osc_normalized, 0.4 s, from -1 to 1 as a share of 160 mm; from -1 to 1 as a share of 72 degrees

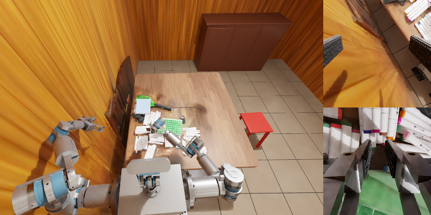R 619 20 58, 49 10 -86, 86 9 50, 20. L 456 370 459, 56 -2 -83, -51 -79 -32, 93. Camera -125 -38 1325, 62 -4 -78, -7 -100 -1

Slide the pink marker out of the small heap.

[-0.004, 0.006, 0.003, 0.002, 0.002, -0.003, 0.56, 0.000, 0.000, 0.000, 0.000, 0.000, 0.000, -0.99]
